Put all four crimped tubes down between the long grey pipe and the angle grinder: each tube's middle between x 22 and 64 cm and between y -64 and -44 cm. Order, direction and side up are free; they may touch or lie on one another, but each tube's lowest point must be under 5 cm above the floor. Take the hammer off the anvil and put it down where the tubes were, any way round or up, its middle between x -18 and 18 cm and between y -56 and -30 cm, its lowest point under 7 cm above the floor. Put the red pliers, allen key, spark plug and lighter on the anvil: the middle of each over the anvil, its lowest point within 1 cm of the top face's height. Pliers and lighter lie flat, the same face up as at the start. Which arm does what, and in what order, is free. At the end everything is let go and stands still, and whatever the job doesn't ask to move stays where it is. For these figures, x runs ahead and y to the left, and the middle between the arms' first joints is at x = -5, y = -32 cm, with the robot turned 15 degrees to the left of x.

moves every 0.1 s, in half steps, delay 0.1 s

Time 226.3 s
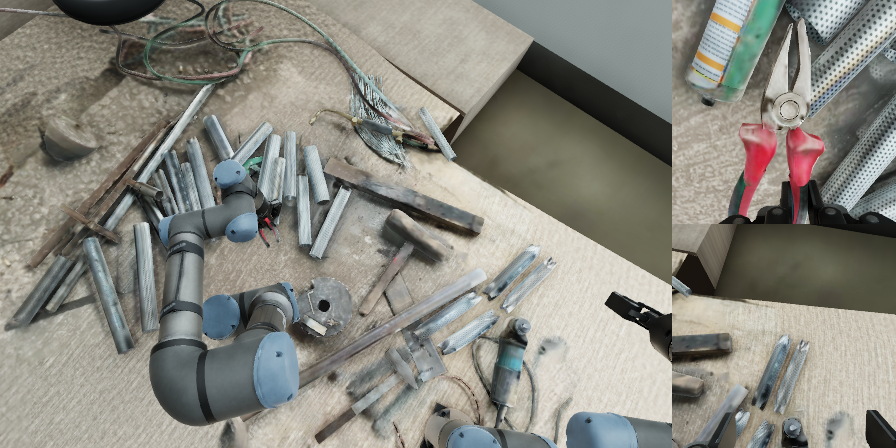C571 R636679273523586546589501454087 L450784346518598491579491561014

L657494347500488500490
L656494345500488500490
L656494345500488500490
L656492345500488500490
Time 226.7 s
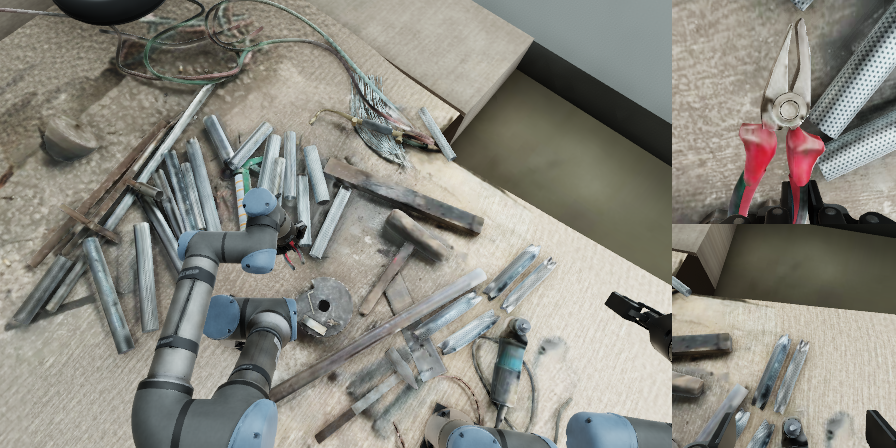C571 R636679273523586546589501454087 L469784328518598492575491565014

L657492347500488500490
L657492347500488500490
L651500352500488500490
L645508358500488500490
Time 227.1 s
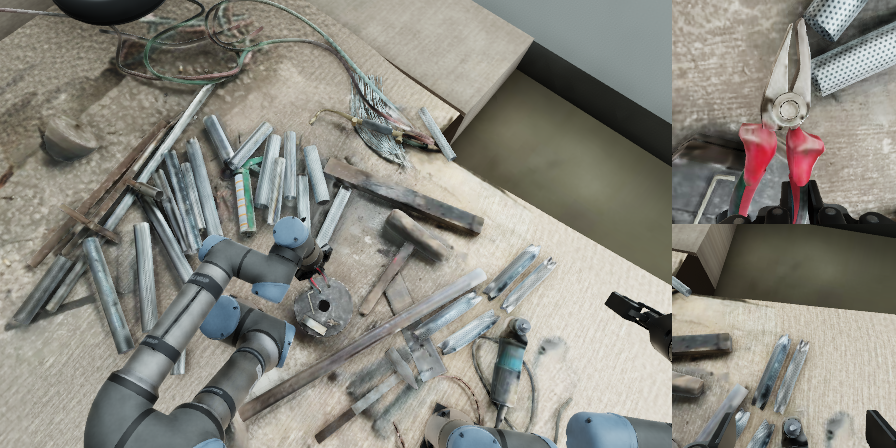C571 R636679273523586546589501454087 L488783310518598493572492569014

L614530389500492500490
L584554418500494500490
L552560448
L527562470
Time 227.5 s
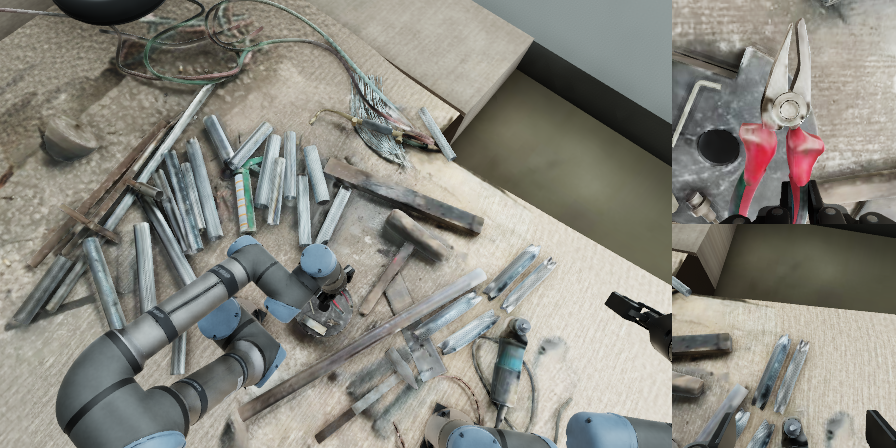C571 R636679273523586546589501454087 L503787296518598494570492571014

L512550485
L505540493
L501528497
L499520498
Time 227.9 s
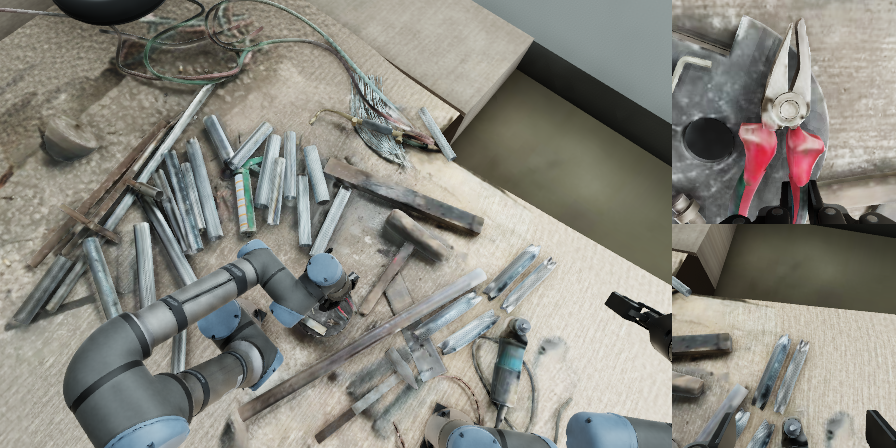C571 R636679273523586546589501454087 L505793294518598494569492572014

L500514500500500500514
L500508500500500500510
L500504500500500500510
L500502500500500500510
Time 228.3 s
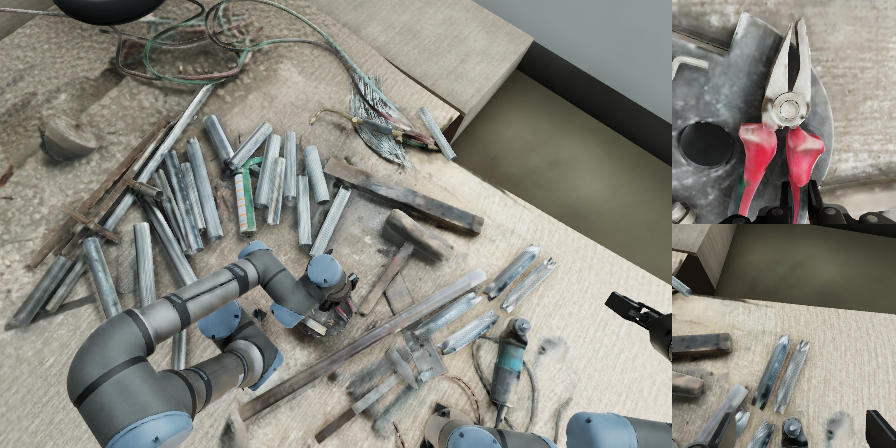C571 R636679273523586546589501454087 L505795294518598494569492572015

L500500500500498500508
hold
hold
hold
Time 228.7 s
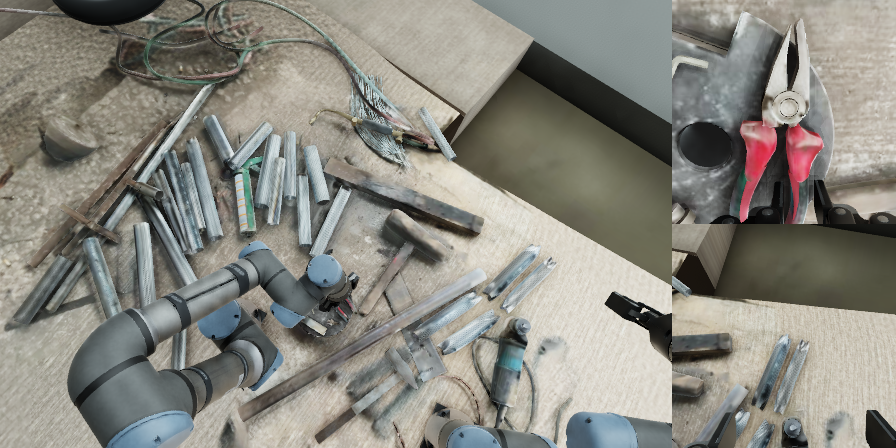C571 R636679273523586546589501454087 L505796294518598494569492572024

L496480502
L493462504
L485418506
L478378509
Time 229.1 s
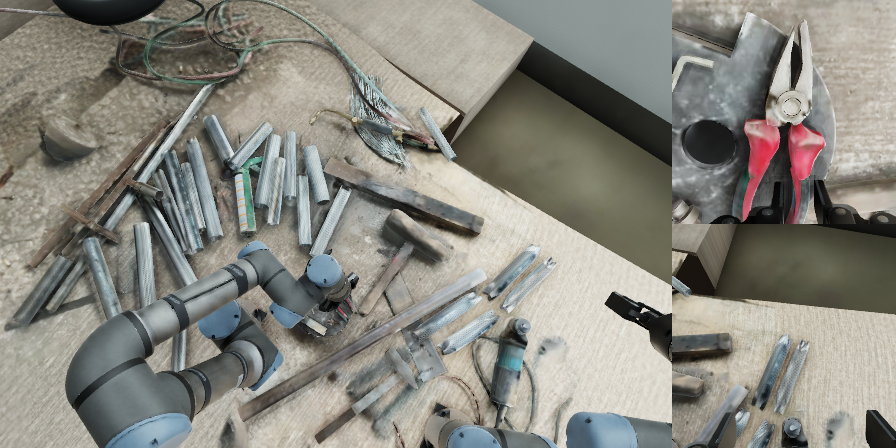C571 R636679273523586546589501454087 L505794293518598493569492572024

L472346510
L467326510
L471344508
L474366507
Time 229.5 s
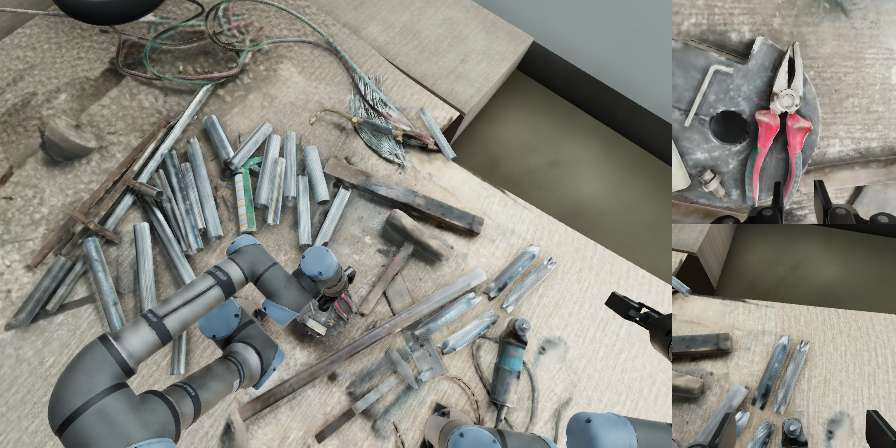C571 R636679273523586546589501454087 L502778295518598494568492572024

L482408505
L490442503
L494466501
L498482501
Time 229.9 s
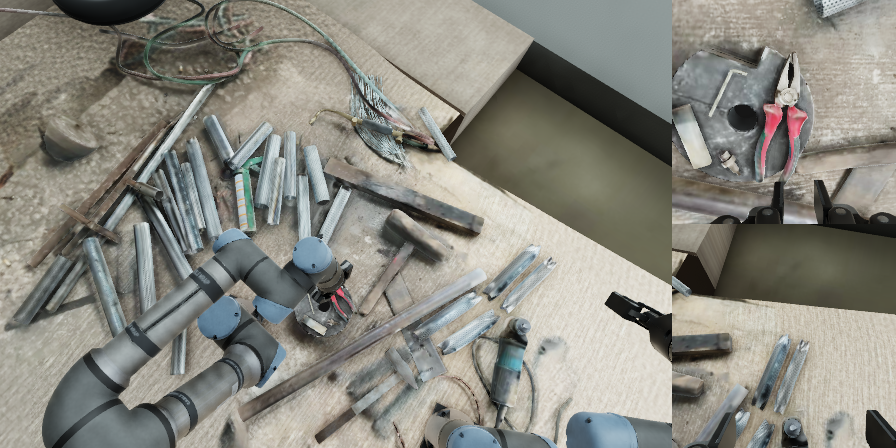C571 R636679273523586546589501454087 L499765295518598494568492572024

L498490501
L501494502
hold
hold
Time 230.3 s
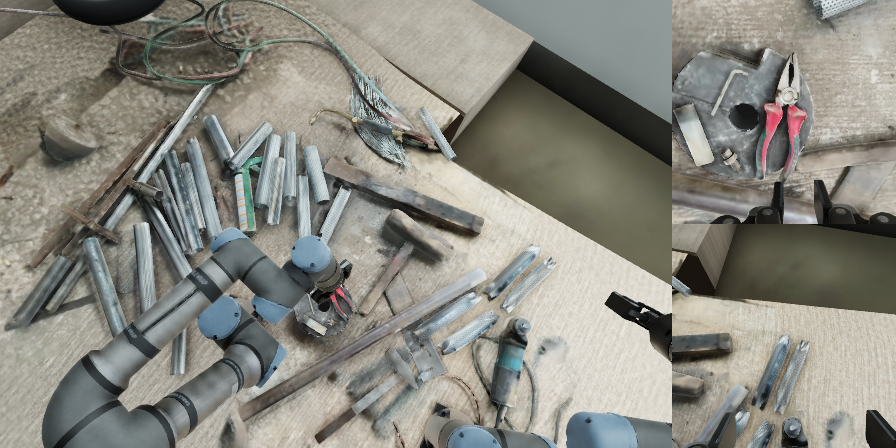C571 R636679273523586546589501454087 L499764295518598494569492572024

hold
hold
hold
hold
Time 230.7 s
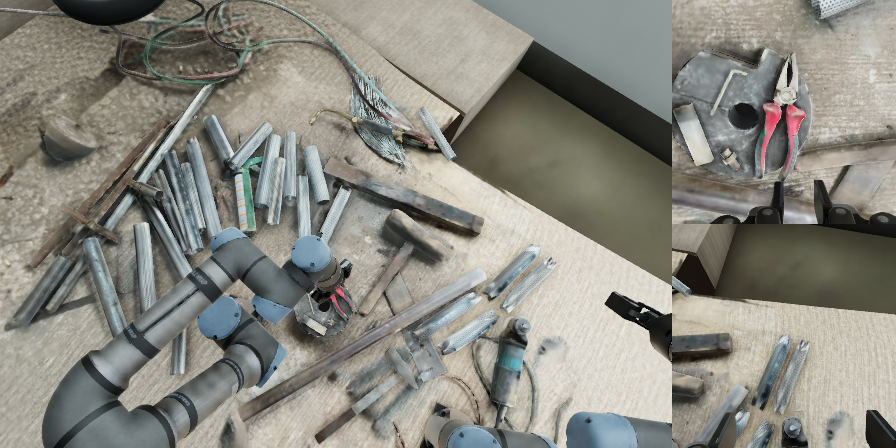C571 R636679273523586546589501454087 L499763296518598494569492572024

hold
hold
hold
hold
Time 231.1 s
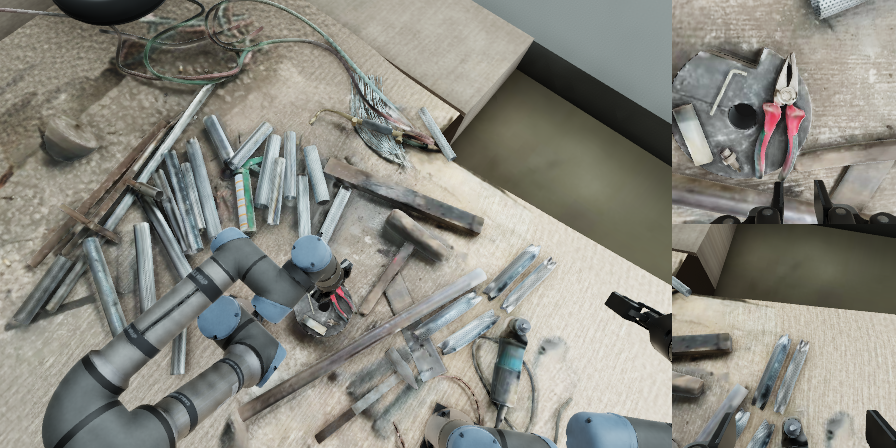C571 R636679273523586546589501454087 L499763296518598494569492572024

hold
hold
hold
hold
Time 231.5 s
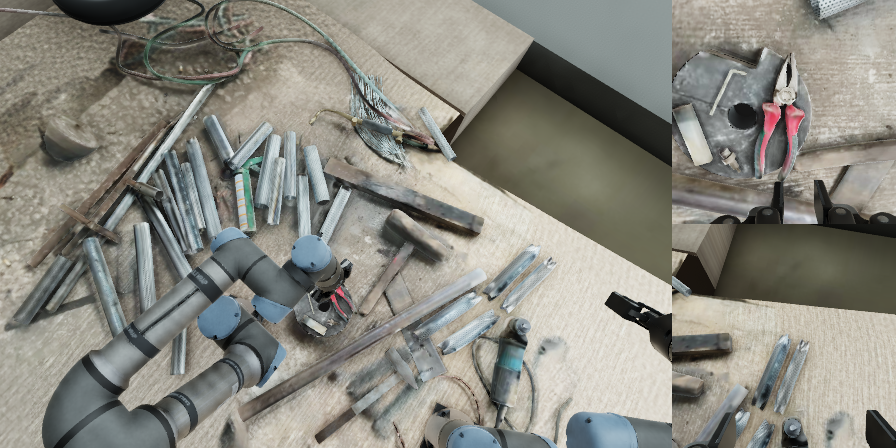C571 R636679273523586546589501454087 L499763296518598494569492572024

hold
hold
hold
hold
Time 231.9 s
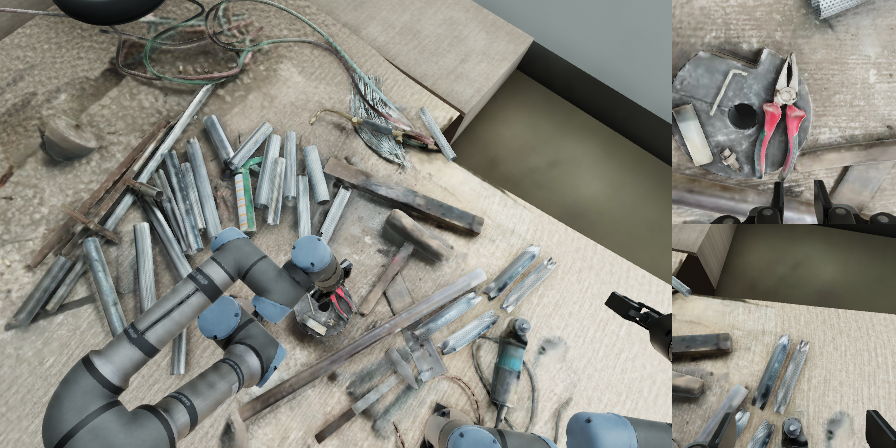C571 R636679273523586546589501454087 L499764296518598494569492572024

done
